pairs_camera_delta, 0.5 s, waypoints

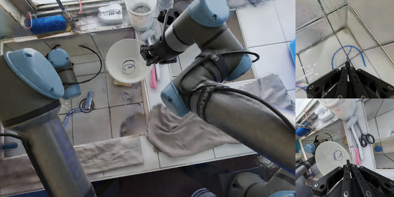R 6 -125 686, -40 19 90, 91 16 37, 3. L -425 -114 1053, -29 12 95, 36 -91 22, 2. Camera 1048, 0 -23 -97

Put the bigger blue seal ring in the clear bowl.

R: position x=+0 y=+0 z=+0 grip=-3 | L: position x=+79 y=-20 z=-157 rotation rx=-4.6 ry=+0.7 rz=+4.2 grip=-2
